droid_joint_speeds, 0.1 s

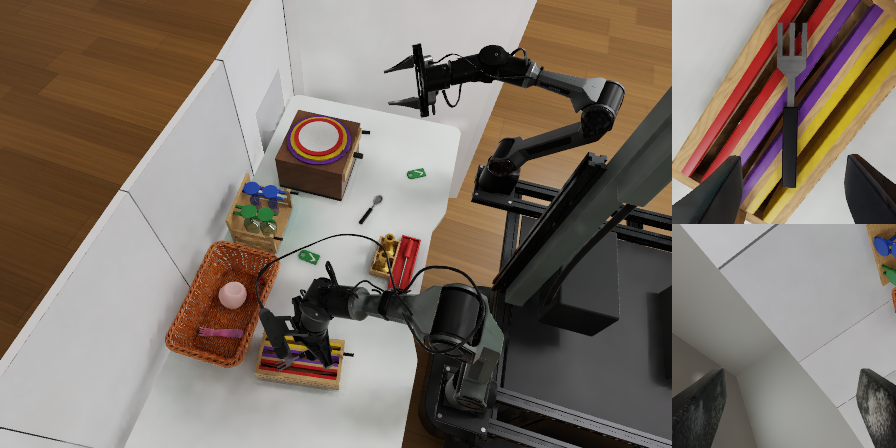R joints -15 55 -44 78 37 41, 322 -249 380, 91 38 -17, -35 47 -81, 67. L joints -5 101 -66 10 52 -53, 349 312 120, 11 10 -99, 69 -72 0, 55. Camera 206 568 1107, 15 -50 -85, -96 -29 0

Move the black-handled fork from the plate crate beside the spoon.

[0.00, 0.00, 0.00, 0.00, 0.00, 0.00, 0.33, 0.05, 0.14, 0.08, 0.01, -0.24, 0.01, 0.70]
